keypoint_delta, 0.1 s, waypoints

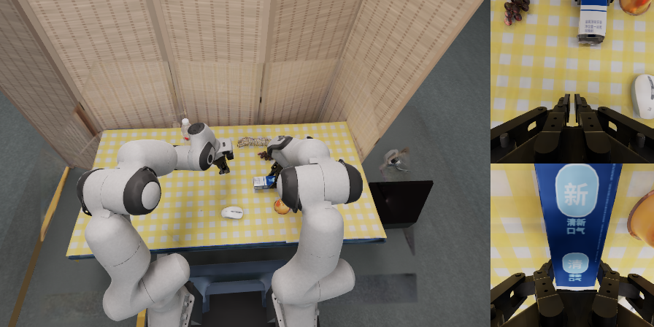R 157 1184 661, -44 90 -6, 8 -2 -100, 52. L -64 1107 678, 31 95 3, 13 -1 -99, 8. Camera 1242, 2 84 54, 100 -2 0

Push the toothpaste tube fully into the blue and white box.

R503523511499496502497500510 L494493485497501504499500495
